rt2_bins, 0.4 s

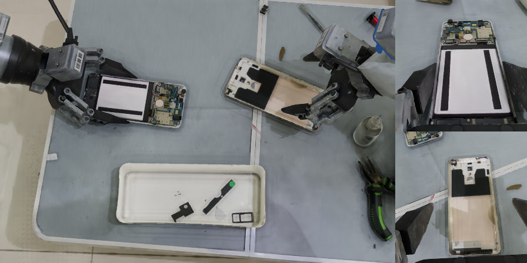R 517 -120 60, 22 58 -79, 93 -38 -1, 88. L 506 125 8, -8 -86 -51, -100 9 0, 72. Camera 147 19 872, 34 0 -94, 3 -100 1

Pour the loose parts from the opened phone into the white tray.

0 128 128 128 128 128 128 33 129 127 129 127 128 128 113
